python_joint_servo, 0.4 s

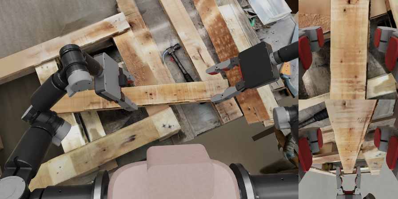R joints -44 80 -100 85 62 -114 -56, 423 -224 159, -3 64 -77, -100 -2 2, 106. L joints -143 -95 138 -91 -52 107 17, 407 112 146, 2 -35 -94, -100 -2 -1, 105. Camera 34 49 1213, 31 -1 -95, -5 -100 -1
right.servo_j([-0.762, 1.400, -1.752, 1.486, 1.089, -1.984, -0.986])
right.gripper.move(0.106)
left.servo_j([-2.503, -1.661, 2.411, -1.590, -0.902, 1.867, 0.303])
left.gripper.move(0.105)

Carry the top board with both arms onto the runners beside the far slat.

right.servo_j([-0.818, 1.399, -1.746, 1.539, 1.079, -1.979, -0.980])
left.servo_j([-2.481, -1.659, 2.423, -1.594, -0.890, 1.852, 0.316])
left.gripper.move(0.106)
